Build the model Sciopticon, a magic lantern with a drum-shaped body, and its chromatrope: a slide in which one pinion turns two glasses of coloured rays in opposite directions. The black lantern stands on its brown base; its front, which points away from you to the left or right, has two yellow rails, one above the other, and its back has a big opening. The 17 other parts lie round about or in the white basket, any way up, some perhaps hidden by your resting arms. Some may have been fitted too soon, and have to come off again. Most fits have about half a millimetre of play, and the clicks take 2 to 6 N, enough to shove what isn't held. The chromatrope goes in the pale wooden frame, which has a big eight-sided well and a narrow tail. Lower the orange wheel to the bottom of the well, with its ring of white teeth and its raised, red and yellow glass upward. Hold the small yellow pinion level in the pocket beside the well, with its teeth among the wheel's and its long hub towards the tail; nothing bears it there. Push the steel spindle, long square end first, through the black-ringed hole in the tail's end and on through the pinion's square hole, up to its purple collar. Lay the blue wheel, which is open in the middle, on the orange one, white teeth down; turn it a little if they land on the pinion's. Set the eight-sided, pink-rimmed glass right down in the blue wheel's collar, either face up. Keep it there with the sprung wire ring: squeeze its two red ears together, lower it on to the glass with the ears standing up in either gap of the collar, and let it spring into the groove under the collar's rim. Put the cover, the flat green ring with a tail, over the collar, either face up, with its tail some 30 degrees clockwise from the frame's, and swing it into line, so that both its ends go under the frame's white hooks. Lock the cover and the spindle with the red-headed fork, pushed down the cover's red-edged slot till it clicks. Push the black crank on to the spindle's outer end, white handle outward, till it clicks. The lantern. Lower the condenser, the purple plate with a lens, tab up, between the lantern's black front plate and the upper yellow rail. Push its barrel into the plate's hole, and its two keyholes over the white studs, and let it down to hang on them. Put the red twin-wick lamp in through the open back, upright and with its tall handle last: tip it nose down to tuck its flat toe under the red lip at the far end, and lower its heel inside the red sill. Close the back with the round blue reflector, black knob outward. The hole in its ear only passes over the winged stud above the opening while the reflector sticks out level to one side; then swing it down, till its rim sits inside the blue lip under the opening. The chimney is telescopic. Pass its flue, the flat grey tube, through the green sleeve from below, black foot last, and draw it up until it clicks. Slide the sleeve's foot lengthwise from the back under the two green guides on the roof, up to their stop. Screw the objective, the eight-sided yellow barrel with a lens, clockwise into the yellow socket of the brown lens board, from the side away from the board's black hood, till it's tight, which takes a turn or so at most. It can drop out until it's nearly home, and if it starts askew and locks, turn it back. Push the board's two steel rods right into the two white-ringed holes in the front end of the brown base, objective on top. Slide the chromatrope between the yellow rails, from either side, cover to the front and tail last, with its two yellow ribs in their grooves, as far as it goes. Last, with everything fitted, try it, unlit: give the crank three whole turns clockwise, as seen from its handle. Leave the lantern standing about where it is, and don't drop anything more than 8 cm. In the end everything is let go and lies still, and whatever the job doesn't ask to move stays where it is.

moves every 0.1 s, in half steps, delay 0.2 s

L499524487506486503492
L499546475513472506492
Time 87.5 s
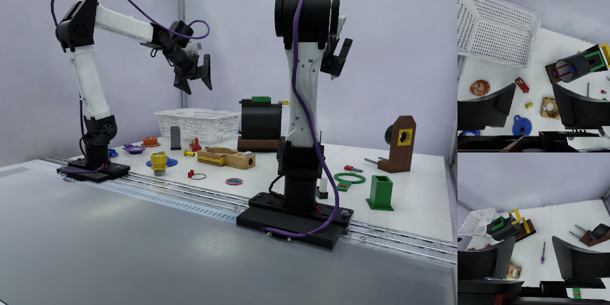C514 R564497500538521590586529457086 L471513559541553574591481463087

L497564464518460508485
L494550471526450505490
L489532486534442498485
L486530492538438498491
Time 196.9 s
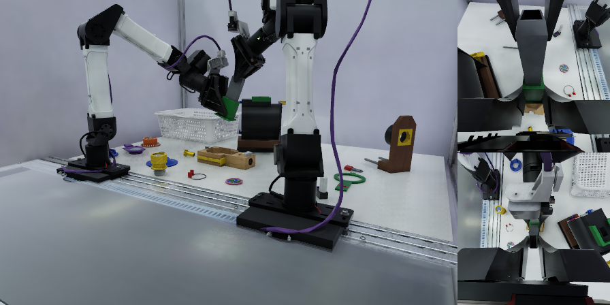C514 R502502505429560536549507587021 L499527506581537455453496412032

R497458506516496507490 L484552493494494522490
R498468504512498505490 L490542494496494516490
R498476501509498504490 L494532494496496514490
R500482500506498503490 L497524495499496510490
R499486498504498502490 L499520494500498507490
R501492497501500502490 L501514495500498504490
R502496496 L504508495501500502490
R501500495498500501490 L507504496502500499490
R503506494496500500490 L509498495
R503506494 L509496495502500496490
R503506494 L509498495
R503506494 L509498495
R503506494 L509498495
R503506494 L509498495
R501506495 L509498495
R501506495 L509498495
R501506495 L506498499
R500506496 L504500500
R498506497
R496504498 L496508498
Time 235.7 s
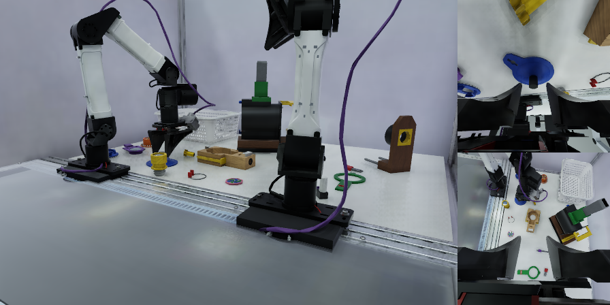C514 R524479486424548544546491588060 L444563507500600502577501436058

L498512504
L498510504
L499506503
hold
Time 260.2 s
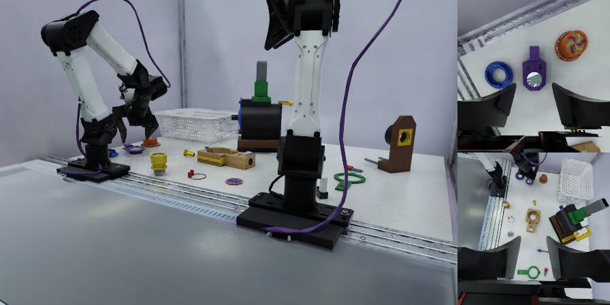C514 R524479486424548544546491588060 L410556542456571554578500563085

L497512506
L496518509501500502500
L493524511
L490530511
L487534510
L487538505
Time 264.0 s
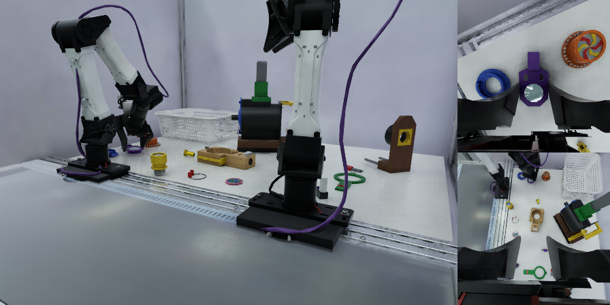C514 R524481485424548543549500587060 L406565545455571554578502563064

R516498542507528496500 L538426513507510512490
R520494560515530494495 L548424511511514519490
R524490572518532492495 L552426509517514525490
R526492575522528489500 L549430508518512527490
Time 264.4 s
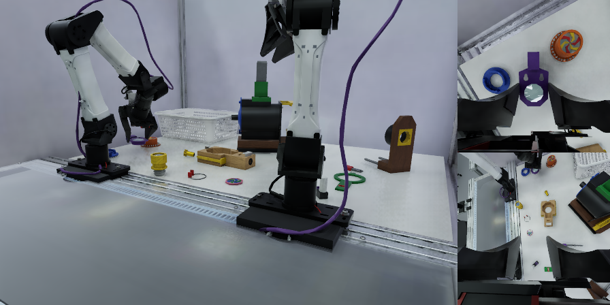C514 R522487478425552541560527575059 L412556545457570557582505557064

R526492580520532491500 L562430510520518530490
R527492581518536492500 L558430508523516535490
R525488578524530490500 L540438509520512530490
R526488580523532491500 L551434507523516531490
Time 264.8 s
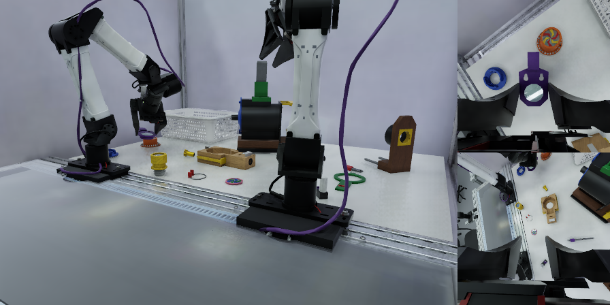C514 R522490478429556543568538563055 L421550544458564565588511546064

R526488582523536491500 L552430506526518531490
R527492584517540493495 L567426502528524539490
R528494586515544494495 L581424499529530541490
R529492588513546495495 L573424498530528543490
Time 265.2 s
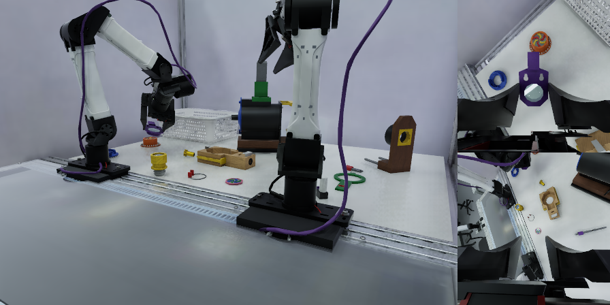C514 R522494478434560545575547547055 L430545543458554573591522536064

R529494588513548495500 L569424499532528542490
R529494588513548495500 L568424497532530542490
R527492589514548496500 L569426494532532542490
R528492590516548495500 L572426492531534544490
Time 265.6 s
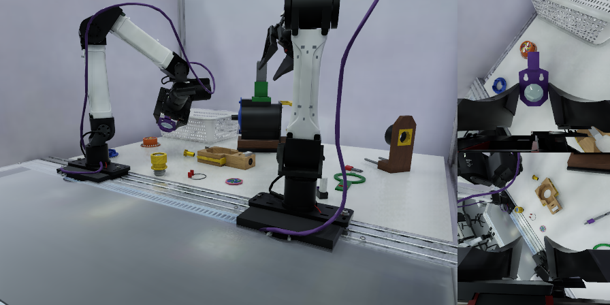C514 R522497479440566546580555525049 L441541541463543582591533523064

R528492590516548495500 L574428491531534544490
R528492590516548495494 L576430490531534544490
R527494593514548496494 L576432487531536544490
R527496593514550496495 L580432485532536542490
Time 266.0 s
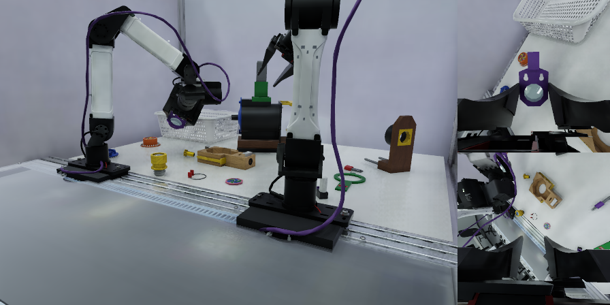C514 R523502480448572545581559499049 L452536539472530591587547511064

R527500596512550497500 L583436483532536539490
R528506598510548497500 L578444479531534540490
R529506599510548497500 L575446477531534540490
R529510599508548498500 L578436475531532533490
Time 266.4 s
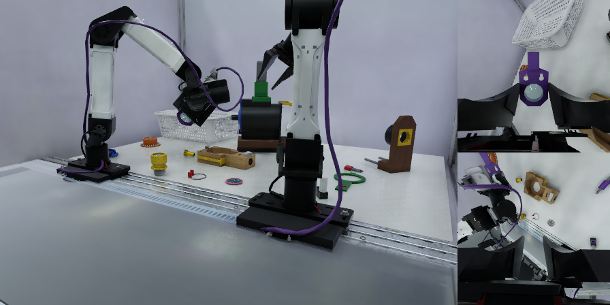C514 R523505480456579543575559470043 L463533535488517598574567497064

R528512598508548498500 L583428472531532528490
R526510594506548499494 L585428463531536528490
R525512592506548499494 L588434457529540534490
R525514592504548500494 L589448450528544539490
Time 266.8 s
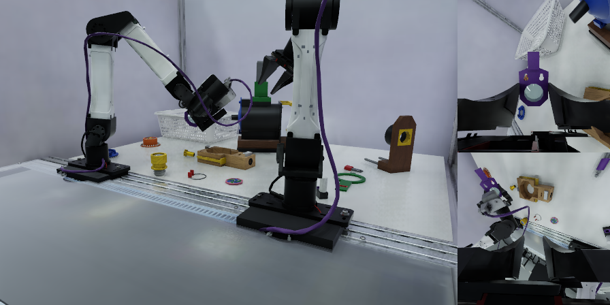C514 R523508482461583540566555449043 L470533533501510600561579492064

R525514592504548500500 L589456447527546542490
R525514592504548500500 L588458448525548539490
R523514593506548499500 L579460453521544532490
R523512593506548499500 L571468455520542530490
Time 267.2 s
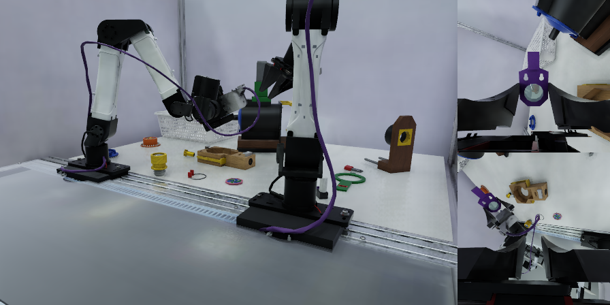C514 R524513483465589531549545425036 L482529527520501598539591491064

R523512593508548498500 L572480453518542531490
R524512595506548499500 L573494450518544534490
R524514595506548499500 L573500447516546535490
R524514595506548499500 L572502446516546535490
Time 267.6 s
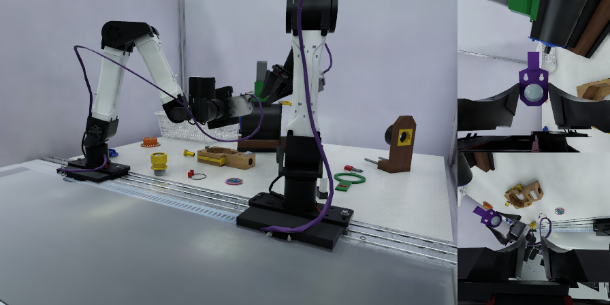C514 R524517484467592522529532410036 L490526522537497593521598494064

R523518593505548497500 L570506442517546536490
R524518591505548497500 L568514439516546539490
R524520591505548497500 L566520438517546541490
R524522591505544497500 L560526437515544540490
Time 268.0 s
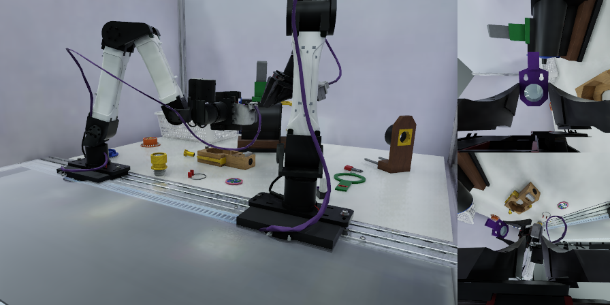C514 R524521485466593514508518402036 L498526516553499585504600499064

R524522591510540497500 L555526440514540536490
R522520589515532494500 L547524446511534531490
R520522588523524491500 L539522452510530524490
R518522585528516488500 L531518458507526519490
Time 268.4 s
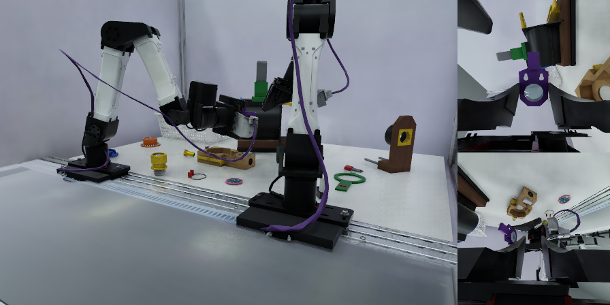C514 R524524487465594506489502401036 L504529510567505574485599507064

R518526585531510489500 L526516461505522513490
R515532584532506488500 L524514462504520511490
R514534587534504487500 L524510465503518510490
R513534588534504487500 L524510465503516510490
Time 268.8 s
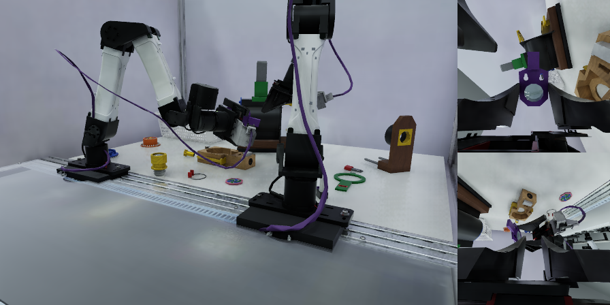C514 R524526487465594504481498402036 L507532506573510567476596512064

R514532590536502486500 L522510466502516508490
R517528588537502488500 L519506470501512506490
R518522585537502488500 L517502474501510502490
R519518584537502488500 L516500479500508500490
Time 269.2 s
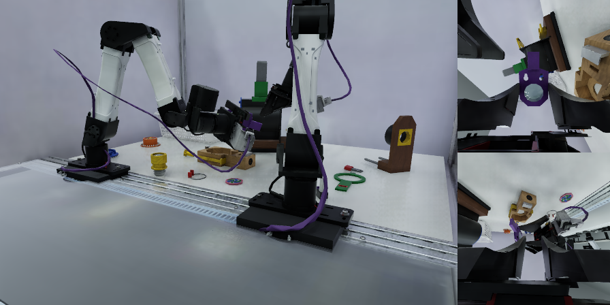C514 R523528488465594503481496402036 L508534504576512564472595515064

R519516584537502488500 L514498480499508498490
R519514584537502488500 L514496480498506497490
R518514582536502486500 L515496482498506497490
R517512580534502487500 L513496483498506497490
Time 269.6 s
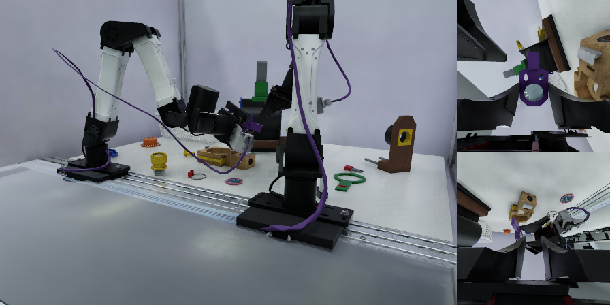C514 R523529488465594504481497402036 L508535503577514563470594517064

R516508574533502490500 L512496488
R516504570532500491500 L509492495
R515500561530500492500 L508490498
R512496556526500494500 L507488500
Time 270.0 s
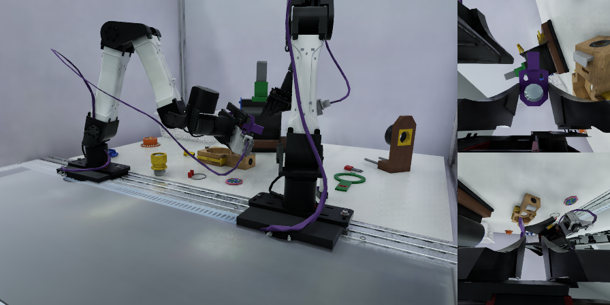C514 R523531491467594506480500402036 L509536501578515561469594517064

R510494548525500495500 L507490500
R506494538520500498500 L504490500
R506494529515500498500 L503492501
R502496520511500498500 L501496502
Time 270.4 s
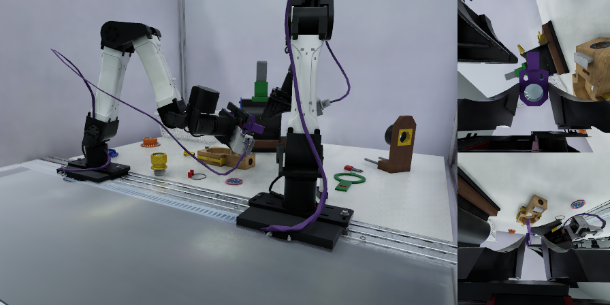C514 R524532494469594512480506402036 L509535501579514560470594517064

R502496511506500499500 L501496502
R500496504 L501496502
hold
hold
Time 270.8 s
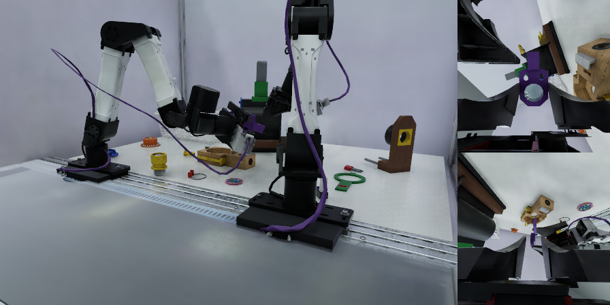C514 R525531498470594518480512403036 L510535501579514560470594517064

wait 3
R495514499
R490528499
R490530499
R492530502501500502495
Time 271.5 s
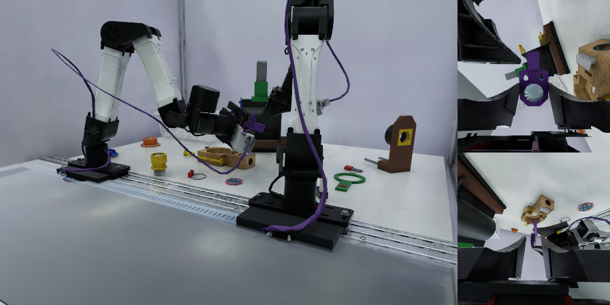C514 R525531498470594518480512403036 L510535501579514560471594517064

R495524508504500500495
R496526509
R495520508
R496518509503500501493
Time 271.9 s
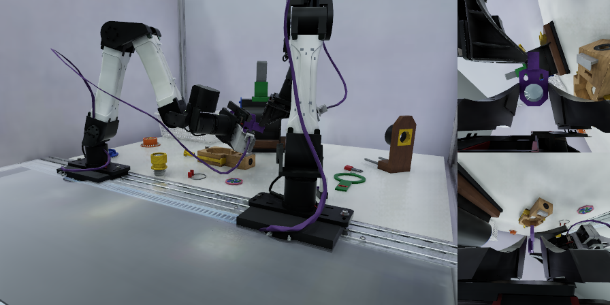C514 R523537497470594517480511403031 L510535501579513560471594517064

R496518509503500501493
R495522508501502502495
R494524506
R494524506
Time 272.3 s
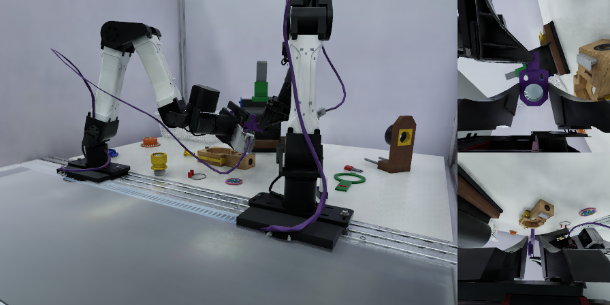C514 R522538498470594518480512403025 L510535501579513560471594517064

R496518505
R498514504
R499512503
R498512501
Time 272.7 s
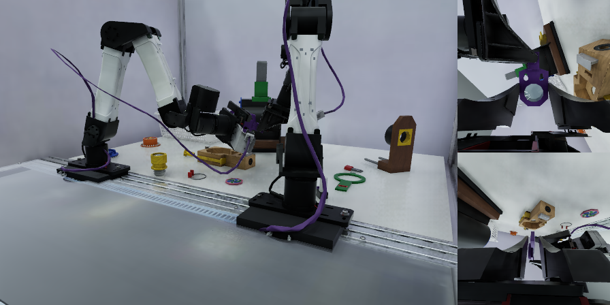C514 R522540499470594519480513403024 L510535501579513560471594517064

R498512501
R498512501
R500512500
R500508500
hold
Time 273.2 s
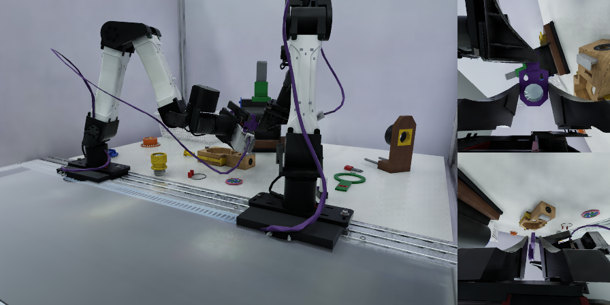C514 R522541499470594518479513403024 L510535501579513560471594517064

hold
R500500500500498500475
R500500500500498500475
R500500500500500500486
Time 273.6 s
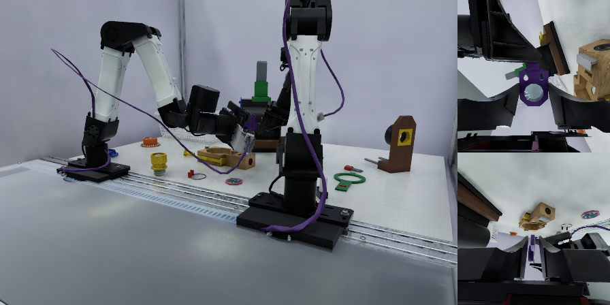C514 R522542499470594518479512403019 L510535501579513560471594517064

R499498498500500500493
R499498498500500500493
R499500498500498500493
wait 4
L500500500500500500523
L500500500500500500523
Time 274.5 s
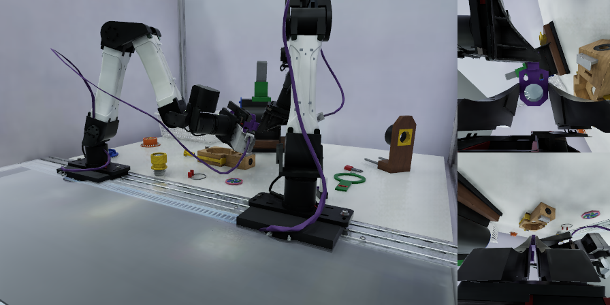C514 R522542499470594518479512403008 L510535500579513560471594517064

L500500500500500500522
hold
hold
hold
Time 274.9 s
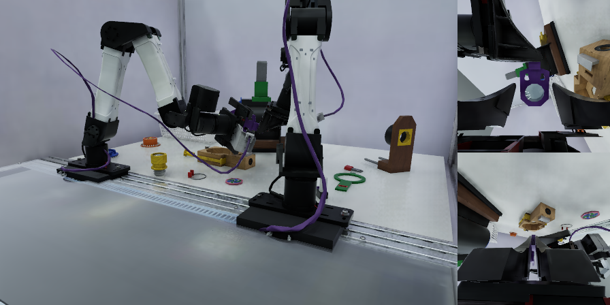C514 R522542499470594518480512403008 L510534500579513560472595517086

hold
L478504483
L456506465
L431508478494494506500
L408512498486490508500
R505482501506496490493 L402510542478482513500
R512466505512490481493 L401520568473476518500
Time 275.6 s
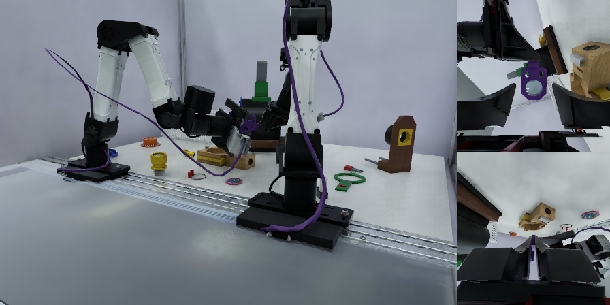C514 R522542499470594518480512403008 L507534495580514558472595516086

R516456507516488476493 L411536574473478525500
R523438515526484473493 L410554576473480532500
R527424521531484470493 L409566570470484539500
R528420523531484470493 L411568562471486538500
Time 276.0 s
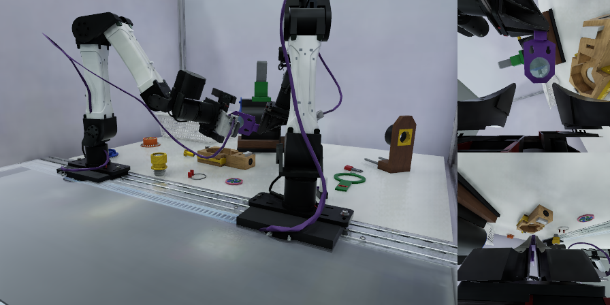C514 R522543498474595516484512402008 L498529502576518562474597503086

R527418526533482469493 L408566561469486537500
R527422526532482467493 L407566560466488537500
R527428521530484468493 L412562555468488535500
R527424526532484467493 L411556553467488534500
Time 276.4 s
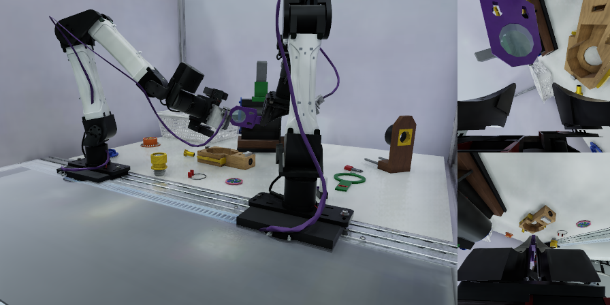C514 R524537500483596524494523403008 L488531512568533565467594487086

R529422529533484466493 L414552551464490533500
R528422532533484469493 L423546546465490530500
R529420534534484468493 L424536548464490526500
R531416537536484467493 L428532543463492524500
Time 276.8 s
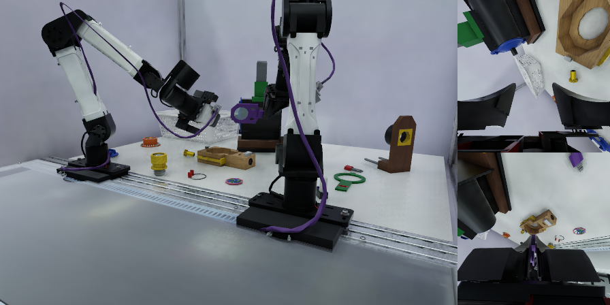C514 R526532502493595530507531405008 L477536523558550564458586471086

R530418538536484467493 L428532540463492524500
R531412544541484467493 L427530541464492526500
R531408549542484466493 L427530538462494527500
R531410549543484467493 L432530534464496526500
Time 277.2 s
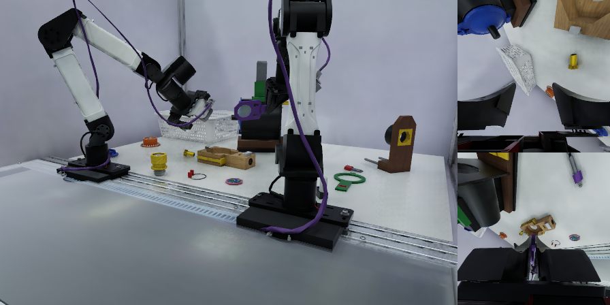C514 R529526504502593537521536409008 L465538535547564561456576453086

R532406553545484466492 L428536536461496528500
R533404555544484465493 L427542534456498528500
R530404554545486466492 L431542529458498527500
R532400558545484466492 L428540528457498525500
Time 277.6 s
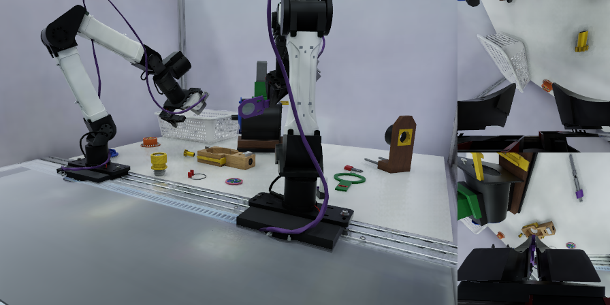C514 R532522507508588546534541415008 L456538545537575555456567440086

R532398558547484465492 L429538526456498524500
R532398558545486466492 L433536524456498524500
R531394561549486464492 L429536526456496524500
R531388561549486464492 L429536521453496523500
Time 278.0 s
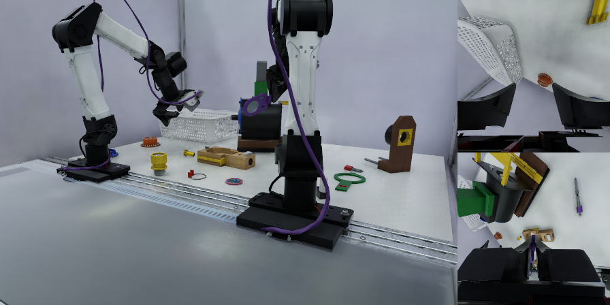C514 R534518511514583555548543423008 L446539555527585546456553427086

R530388559550486466492 L430536516454496520500
R531386561550486466492 L426534516452494521500
R532382562551486465493 L425532514449492521500
R530384559551486468492 L429530510451494520500
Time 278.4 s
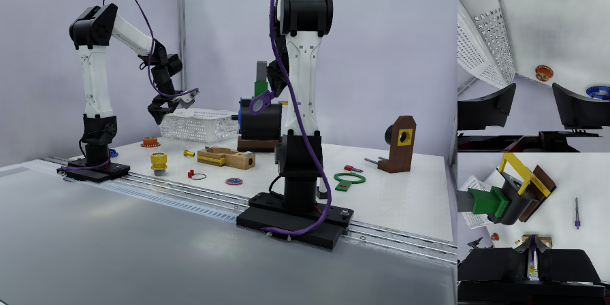C514 R536514515518576562559543431008 L438541564518591537458541419086

R532382562552486467492 L426534509450492518500
R535378563553484464492 L423536504448492519500
R534384557551488468492 L433534498452492517500
R534382561551486465492 L451556480459496513500
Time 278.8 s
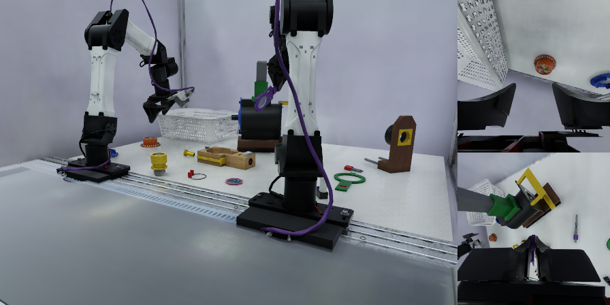C514 R538509522519566573572541444008 L428543575508597523462525411086

R534380566554484461492 L467578459464500510500
R538378573556480457492 L478568450470504508500
R541380578558478456492 L480556451474504506500
R542386582558476456492 L482544455475502505500
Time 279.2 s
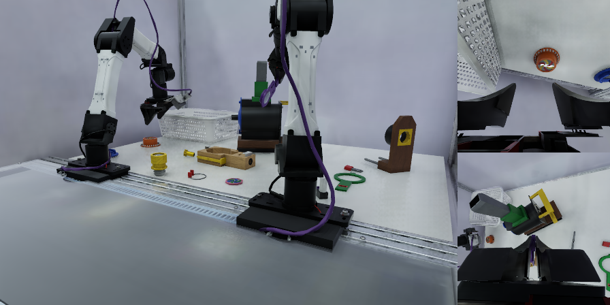C514 R540503527519555581581537455008 L423546580504599515466516407086

R539394586555476456492 L484534461480502505500
R535404591552474455492 L484534461480502505500
R533406592552474455492 L483534459480502505500
R532396590555474456492 L485530463480502505500
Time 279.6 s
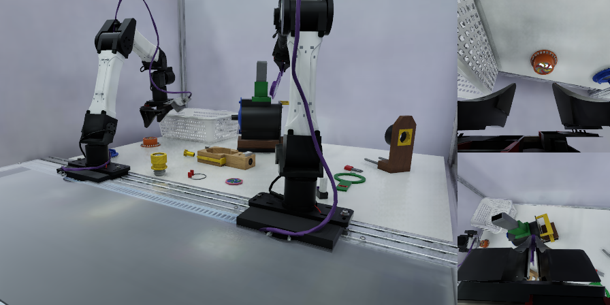C514 R544494538516535592593526474008 L422549579503599512465513407086

R530380587558476456492 L487522470483500503500
R525374566554482466492 L493508481489500502500
R521394551549486473492 L496500486
R516418535543490479492 L501498490
